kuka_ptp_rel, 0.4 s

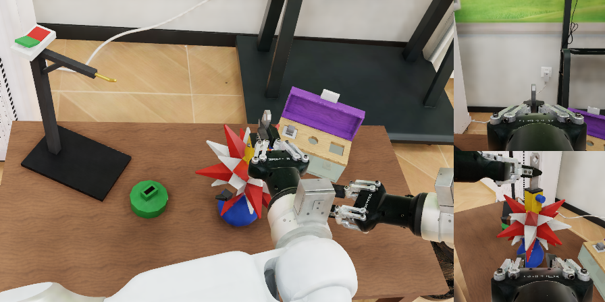R joints 2 13 -78 117 60 1 -5, 417 -130 430, 51 69 -51, 81 -59 2, 35. L joints 33 -70 47 -116 -46 12 -87, 497 -25 539, 98 1 -18, 1 -100 1, 7. Camera 3 199 1130, 58 -21 -79, -13 -98 16

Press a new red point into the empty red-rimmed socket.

R: GRIP(33.9)
L: PTP_REL {A1 4.83, A2 -0.58, A3 -3.30, A4 1.08, A5 4.59, A6 0.80, A7 3.28}
L: GRIP(0.0)
